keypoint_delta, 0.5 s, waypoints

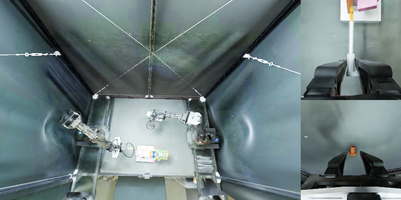R 79 1206 374, 1 100 3, -92 0 39, 43. L -204 1146 91, 37 93 -1, -4 1 -100, 14. Camera 1252, 3 90 43, 100 -3 0

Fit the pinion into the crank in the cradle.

R526509494461509506455485510 L500500500501500515499500486
